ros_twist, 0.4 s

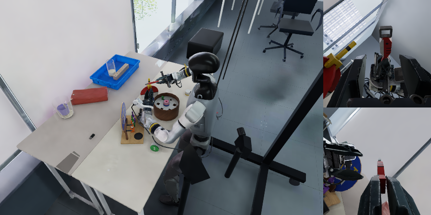R 292 -96 207, 44 86 28, 53 -49 69, 7. L 313 -18 190, 27 -82 51, -68 22 71, 38. Camera -102 813 966, 26 -66 -70, -93 -38 1

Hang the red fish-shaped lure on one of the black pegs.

right_twist: {linear: {x: 0.000, y: -0.001, z: 0.000}, angular: {x: 0.00, y: 0.00, z: 0.00}}
right_gripper: {position: 0.000}
left_twist: {linear: {x: -0.006, y: -0.007, z: 0.005}, angular: {x: -0.07, y: 0.05, z: -0.05}}
left_gripper: {position: 0.039}
